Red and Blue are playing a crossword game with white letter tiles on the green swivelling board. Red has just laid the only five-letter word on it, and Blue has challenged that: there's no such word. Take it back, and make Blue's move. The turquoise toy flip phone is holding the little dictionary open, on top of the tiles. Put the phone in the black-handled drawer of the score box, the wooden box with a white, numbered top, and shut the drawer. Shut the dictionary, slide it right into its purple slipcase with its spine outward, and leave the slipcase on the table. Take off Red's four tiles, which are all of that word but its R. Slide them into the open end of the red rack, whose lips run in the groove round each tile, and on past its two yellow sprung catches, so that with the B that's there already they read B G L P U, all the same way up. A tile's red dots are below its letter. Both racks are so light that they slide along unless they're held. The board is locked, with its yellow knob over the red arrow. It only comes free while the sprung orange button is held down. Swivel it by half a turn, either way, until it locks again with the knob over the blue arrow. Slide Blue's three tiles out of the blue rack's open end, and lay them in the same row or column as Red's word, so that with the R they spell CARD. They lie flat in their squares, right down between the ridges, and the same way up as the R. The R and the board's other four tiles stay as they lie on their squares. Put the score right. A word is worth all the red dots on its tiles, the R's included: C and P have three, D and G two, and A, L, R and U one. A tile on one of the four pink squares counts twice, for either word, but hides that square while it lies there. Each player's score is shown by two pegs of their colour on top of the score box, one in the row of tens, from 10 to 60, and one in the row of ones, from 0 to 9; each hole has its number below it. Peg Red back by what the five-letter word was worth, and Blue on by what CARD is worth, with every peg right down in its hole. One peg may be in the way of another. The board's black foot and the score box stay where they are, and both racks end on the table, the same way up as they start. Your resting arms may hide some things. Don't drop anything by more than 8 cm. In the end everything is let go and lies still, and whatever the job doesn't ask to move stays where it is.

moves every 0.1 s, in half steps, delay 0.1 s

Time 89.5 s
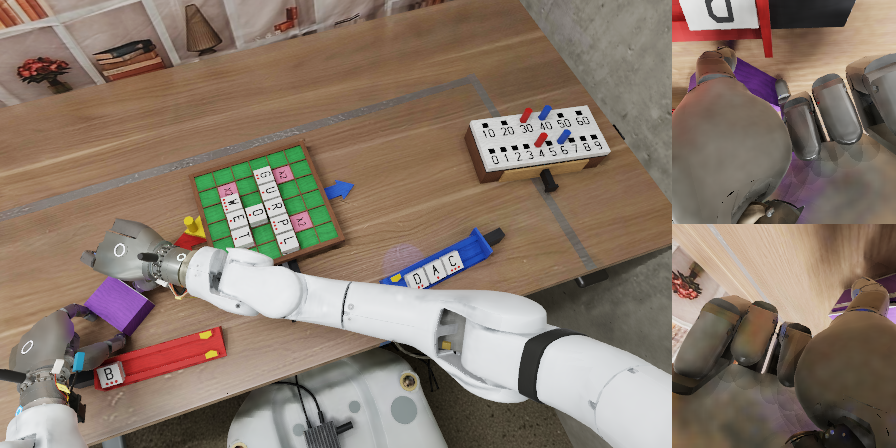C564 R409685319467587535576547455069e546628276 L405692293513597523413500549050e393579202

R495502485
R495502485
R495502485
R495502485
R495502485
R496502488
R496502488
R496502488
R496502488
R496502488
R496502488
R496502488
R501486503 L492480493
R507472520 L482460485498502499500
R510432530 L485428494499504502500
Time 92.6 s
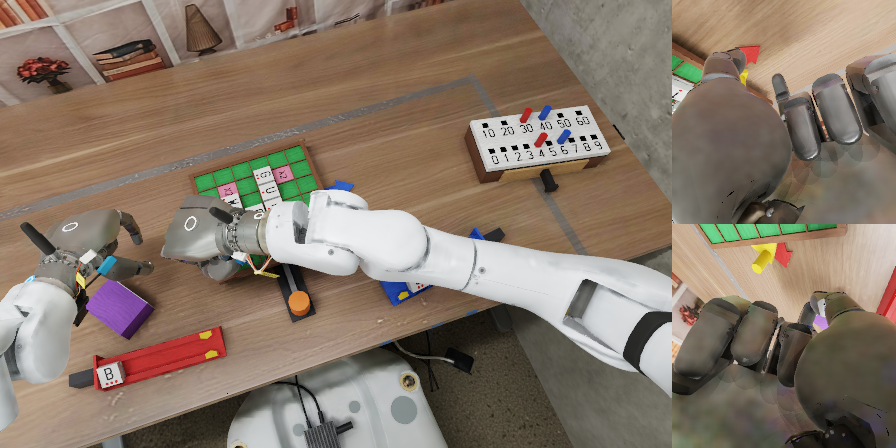C564 R449664312484597515584522451000e583625284 L424669321508599506448499585034e395560219

R573494494495502492500 L528490554497522507500
R573496494495502492500 L525496551497520507500
R574496492492500493500 L527502547497518507500
R573498494492500493500 L528504543496518505500
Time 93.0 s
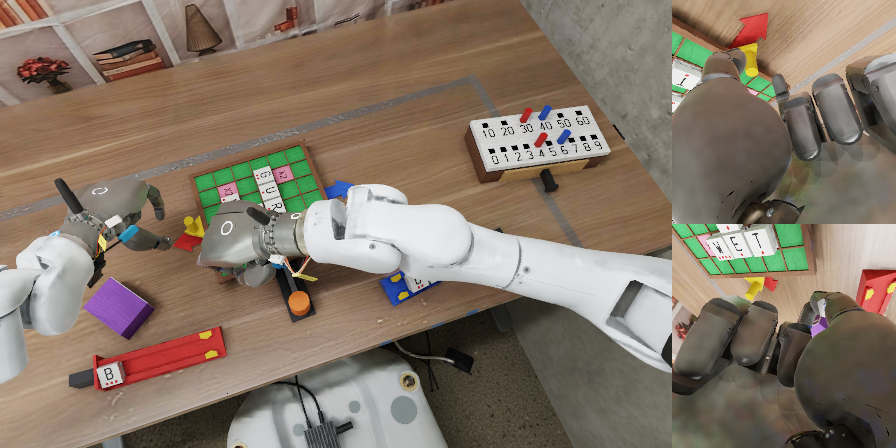C564 R463664308490599509586514450000e594622283 L431668330504600503462499592034e399558229

R571508495495502492500 L526520538496516505500
R570516491495502492500 L520534536498514506500
R562518490495500492500 L516540525498512506500
R545526494496500494500 L506524513499506504500
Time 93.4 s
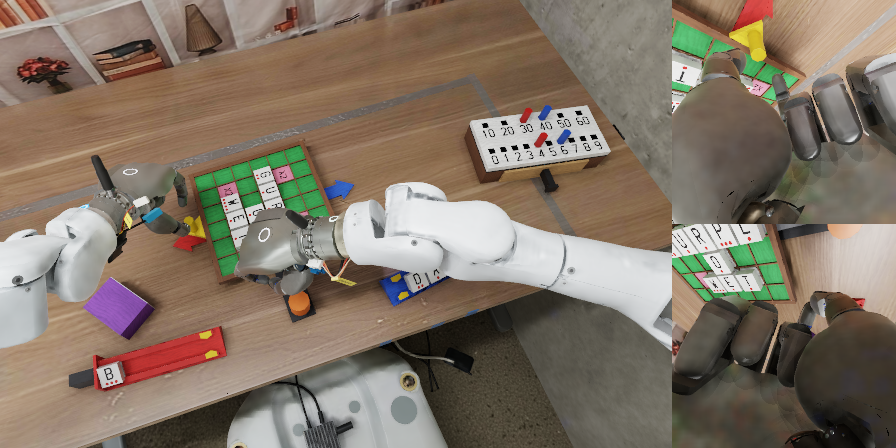C564 R476667305495600503586506450000e603618281 L437672338501600500473500596034e403560237

R530532499497502497500 L496508505
R526534499497502497500 L495500502
R519524501 L495500502
R514520503 L495500502
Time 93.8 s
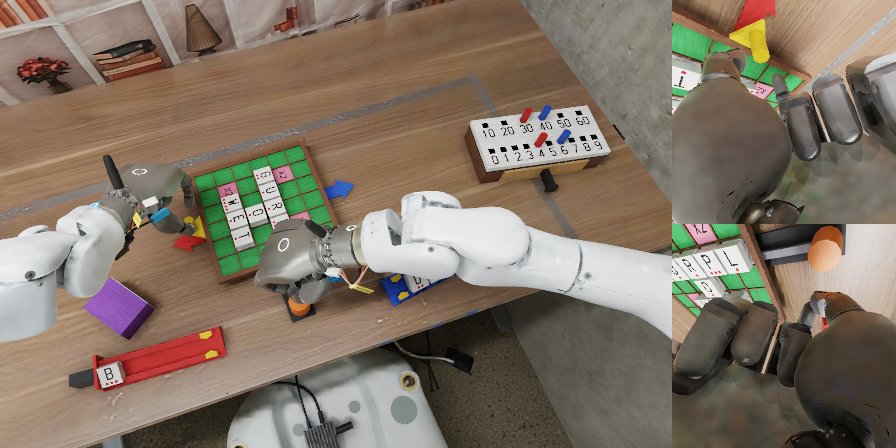C564 R482672303497600501587503450000e607617279 L438674339500600500475500597034e404561240

R511520504499500497500 L496502500
R511522504
R509518505
R508514507
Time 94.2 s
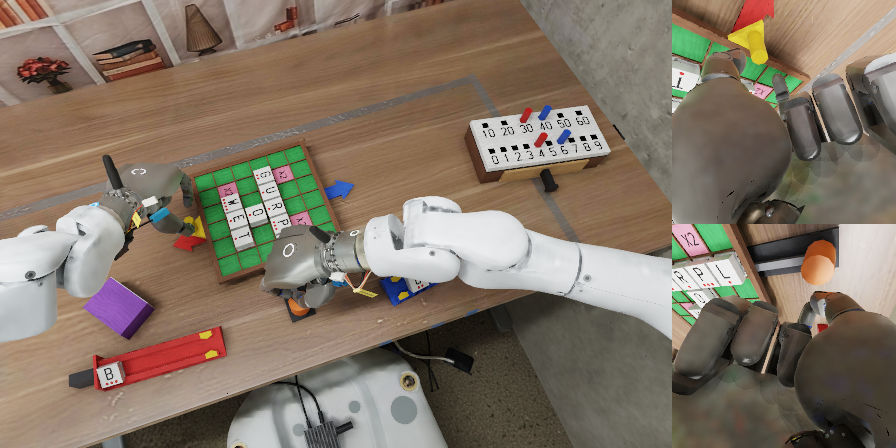C564 R483676302498600500587501450000e608617278 L437674339500600500474500597034e404561240

R509516505499502497500
R510516506e500508494
R507512505
R504504506
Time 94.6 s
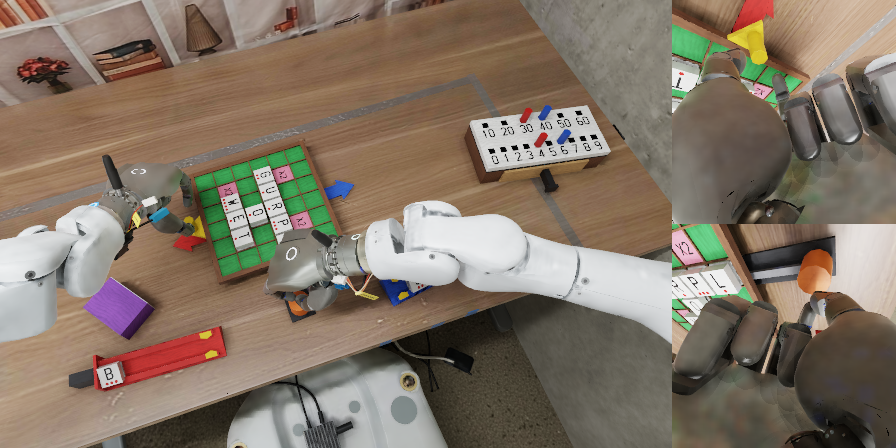C564 R484679302499600499587500450000e608618277 L437674339500600500474500597034e404561240

R503500510
R503498510
R503498510
R503498510
R502498507
R502500505
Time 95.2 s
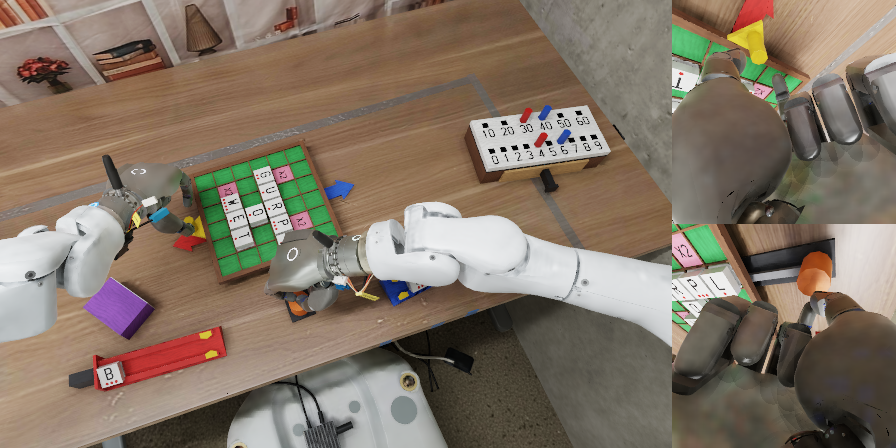C564 R484679302499600499587500450000e608618277 L437674339500600500474500597034e404561240

R500500504
hold
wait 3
R503512499 L501514496
R507524498 L500526494
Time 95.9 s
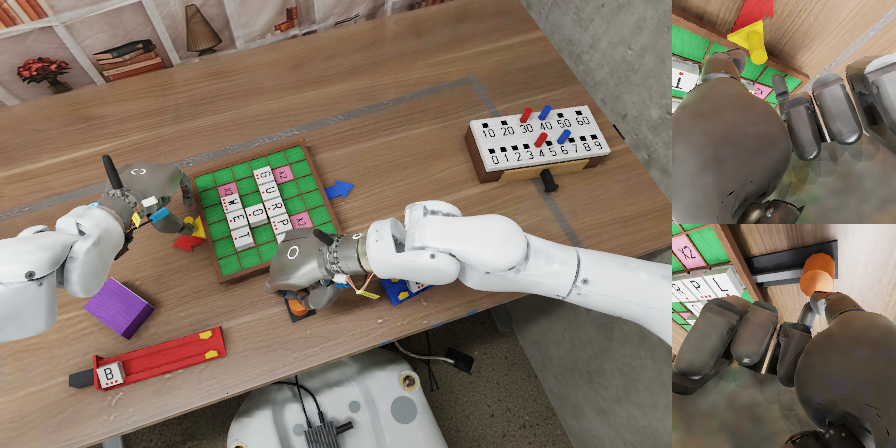C564 R484679303499600500586501450000e608618277 L437674339500600500474500597034e404562240

R507526494 L503526493
R505522493 L501522496
R500514494 L501518503
R500512496 L501518503
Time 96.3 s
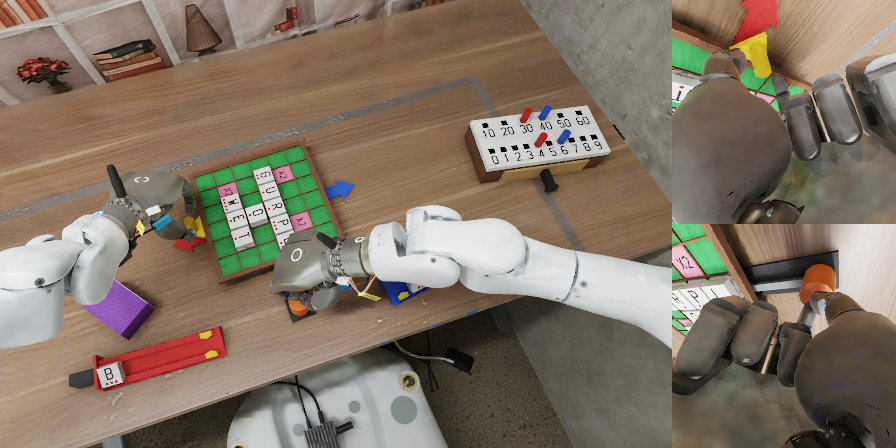C564 R485683304499600500586501449000e608619276 L437679338500600500474500597034e405564240

R498512493 L503514503
R498510495 L504510501
R498512495 L504504501500500500478
R497514497 L504500500501500498478
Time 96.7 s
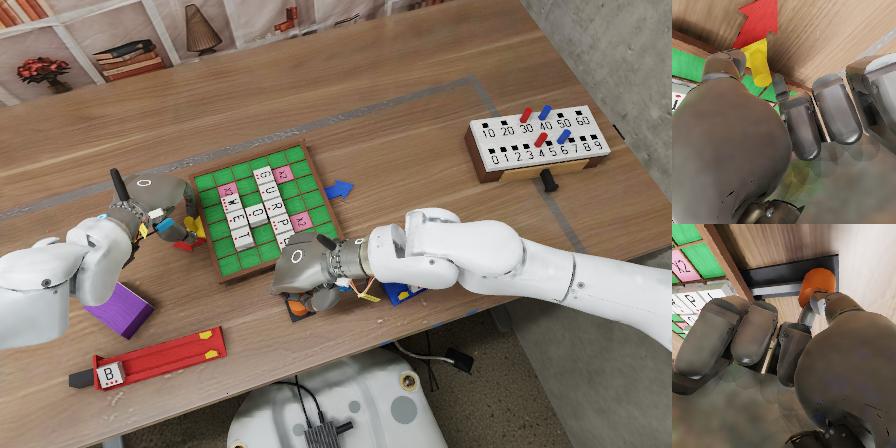C564 R485684304499600500586501449000e608619276 L437681338500600500474500597021e405566241

R497514497 L504498501501500498492
R498510495 L504498501
R500506496 L504498501
R500504496 L504498500
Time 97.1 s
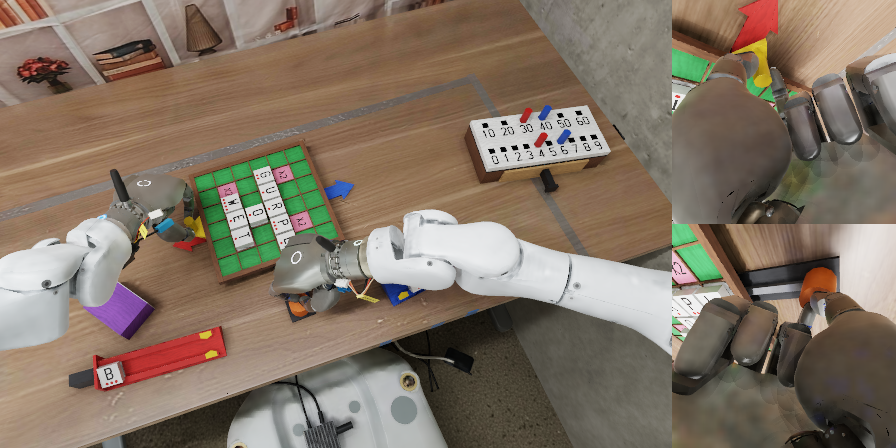C564 R485686304499600500586501449000e608620276 L437681338500600500473500596014e405566241

R500504496 L504498500
R500504496 L504500501
R500504496
R500502496
R500502496 L504498500
R500502496
R500502496
R500502496
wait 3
L507498492
L512498485
L518498475
L523498468
L530498460
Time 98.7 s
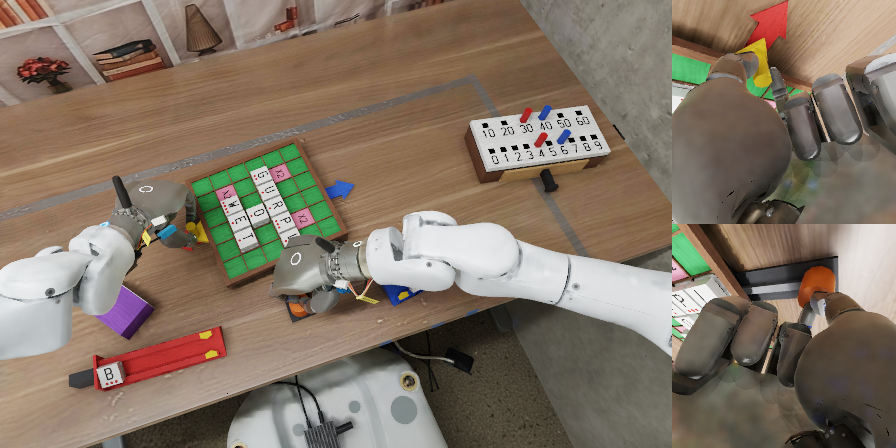C564 R485686304499600500586500450000e607620276 L438681335500600500473500596014e404566240

L536498456
R504470506 L543498455
R506442511 L549498457
R527438536504506500540 L548498465
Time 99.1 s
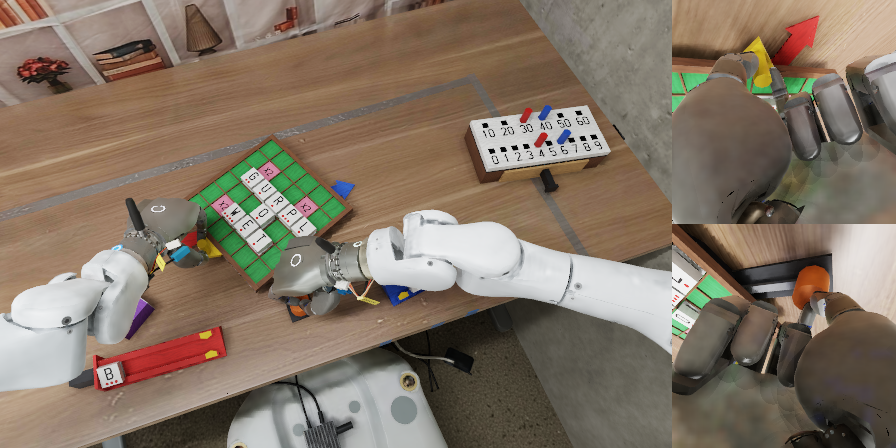C564 R485684302500600498587499450000e609619276 L445681326500600500473500596014e403564238

R542444557506514502540 L542498474
R554456560504516500527 L538498478
R555462558504516500506 L539498483
R557464559504516501500 L539498487
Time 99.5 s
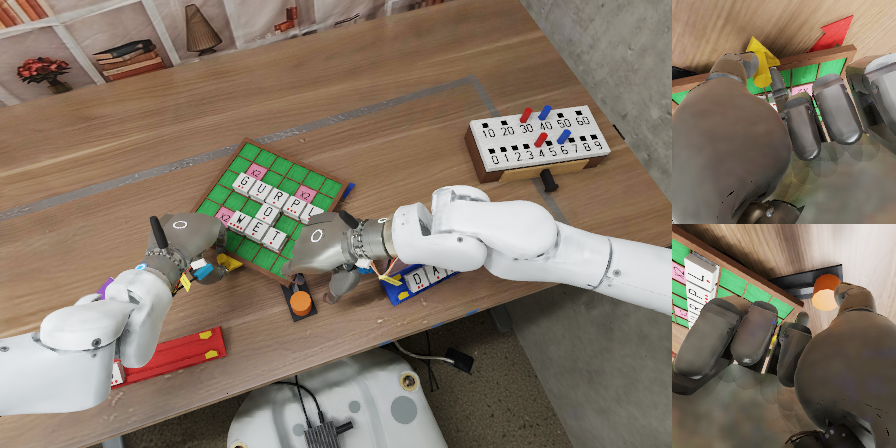C564 R494676309500600498583498444039e615612276 L454681320501600499474501597014e404565239

R558466559504516501500 L537498489
R537476542504510500500 L524498494
R537476542504510500500 L522498498
R545472543504514501500 L526498499
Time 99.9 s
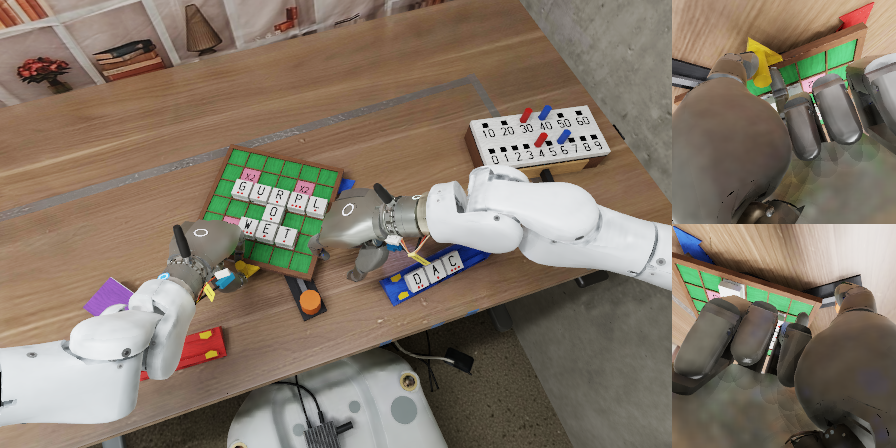C564 R503672316500600498578498437040e622604274 L461681318501600499474501597014e405567241

R560468560504516500500e531464480 L537498499
R538474541504510500500e516490481 L523498502
R539476539504510501500 L519498505
R541474537504512501500 L517498507
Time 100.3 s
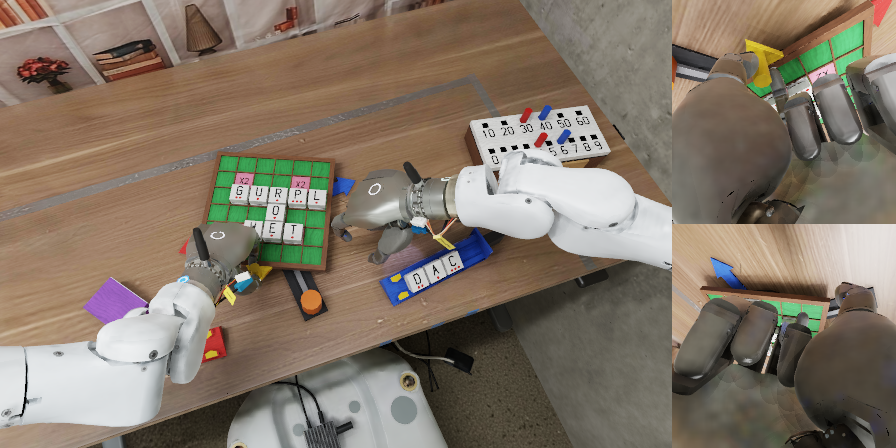C564 R512668322500600498573499431040e626599271 L467681317501600499474501597014e407568244

R547474544504512500500 L521498506e506516507
R537476536504510500500e514490480 L514498508
R528482528504508500500e509512478 L510498506
R512486518 L512498509
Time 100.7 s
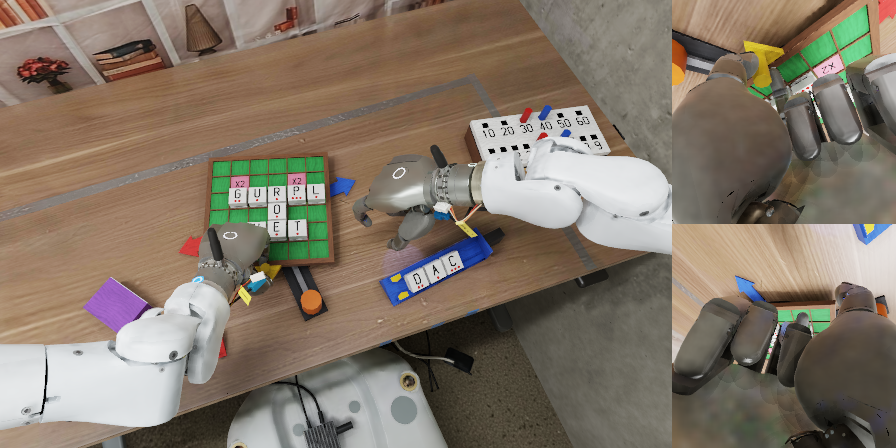C564 R519665327500600498568499427040e629594269 L472681317501600499474501597014e409571246

R505488515 L513498510
R500490511e494534487 L513498510
R500490511e491546484 L509498510
R496488509 L505498508
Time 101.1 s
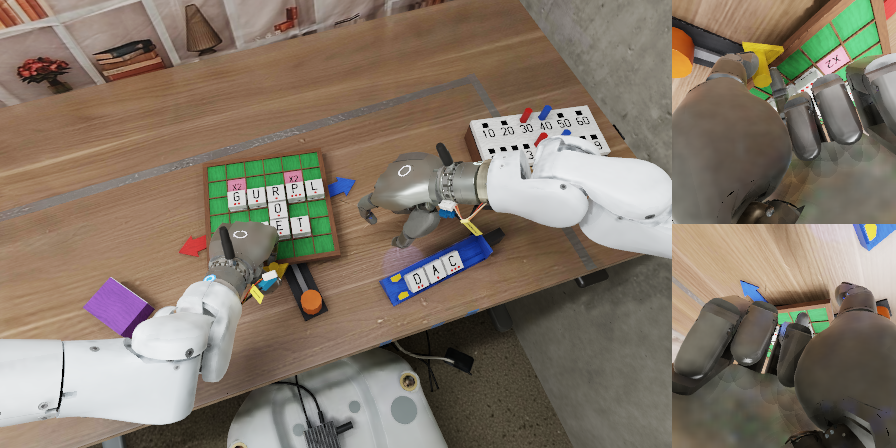C564 R521665328501600499567498426040e629598266 L475681317501600499474501597014e410572247

R499486514 L505498508
R503492510 L507498509
R500496504e489540485 L509498510
Re488546482 L503498510
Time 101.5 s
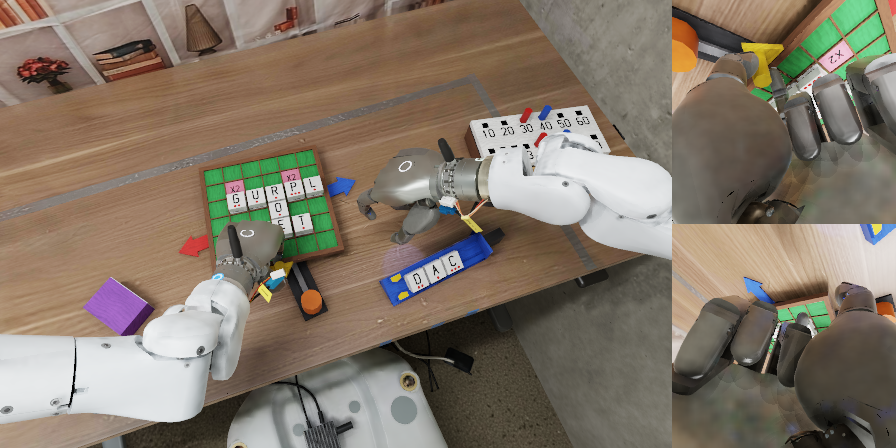C564 R521664329500600500567500426040e629601265 L478681318501600499474501597014e412573249

L497498507501500503522
R503500503 L495498507501500503522
L492500505499500502511
L488502504
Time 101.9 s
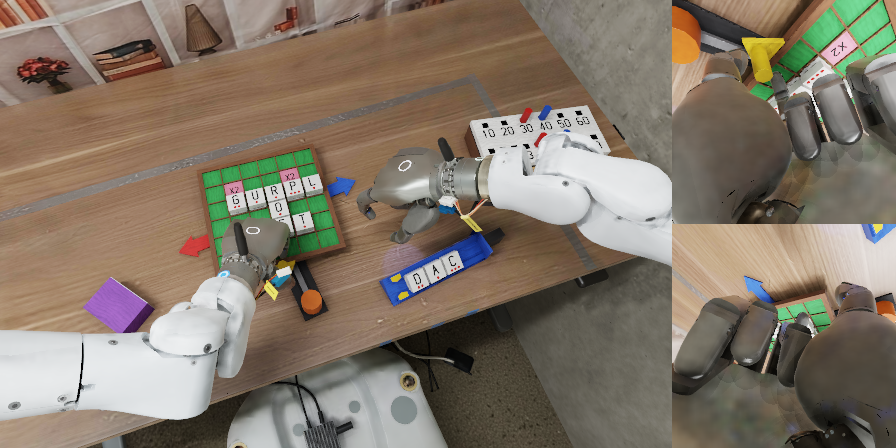C564 R520664330500600500567500425040e628605264 L480681318501600499475501597031e413573249

L485502505
L489504502
L494502500
L496502500
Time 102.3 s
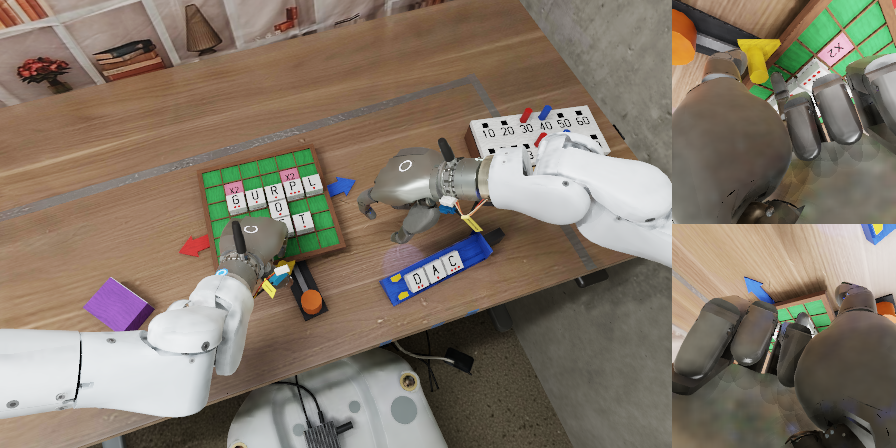C564 R520664330500600500567500426040e628606263 L478681319500600499475501597031e413573249

hold
hold
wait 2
Le487526484
Le478548468
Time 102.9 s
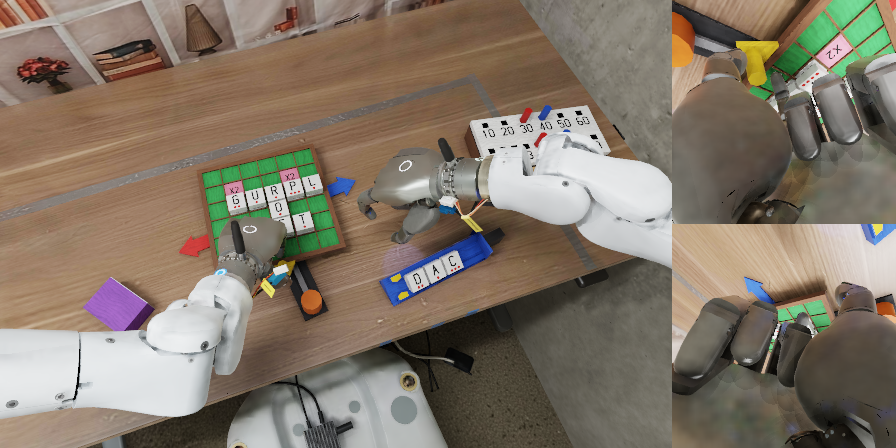C564 R520664329500600500567500426040e628606263 L478681319500600499475500597031e412574249

L502504494e475562458
L504502495e478566457
L498502495e480570452
L491504495e482574446
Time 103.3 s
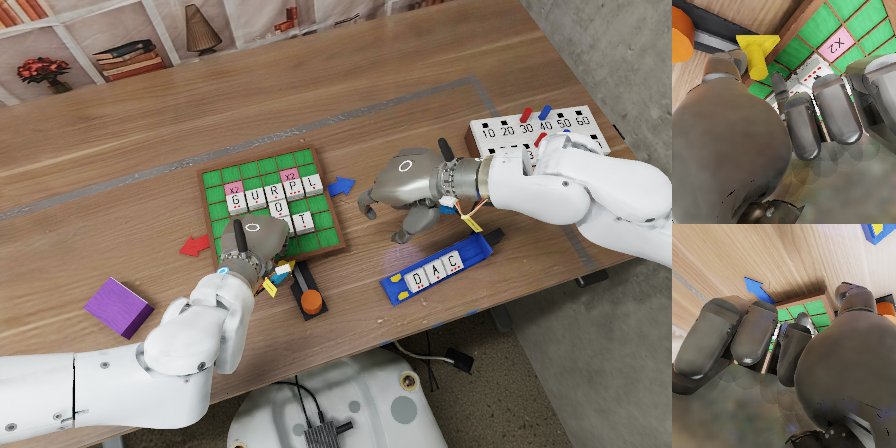C564 R520664329500600500567500426040e628606263 L479680320500600500476500597031e409583243

L488502498e485578440
L486500499e490580438
L485500501e493582435
L483500500e496570443
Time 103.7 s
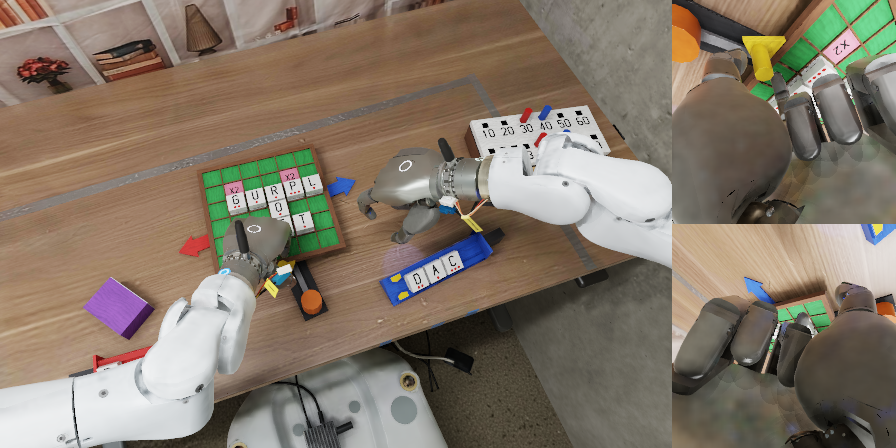C564 R520664329500600500567500426040e628606263 L480681319501600499476501597031e407593236

L484502498
L484504498
L482498502
L481496504502498505500
